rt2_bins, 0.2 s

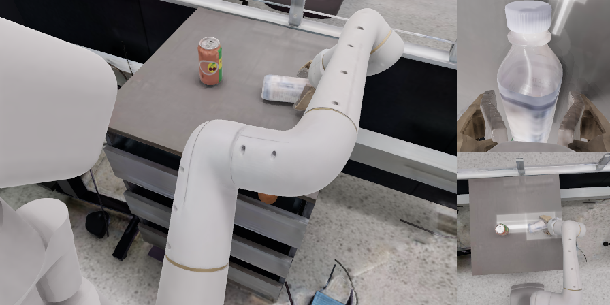R 724 -159 31, 21 49 -85, -90 -23 -36, 86. Camera -1 -277 641, 57 26 -78, 41 -91 0

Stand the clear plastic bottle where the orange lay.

0 129 129 124 127 129 128 163
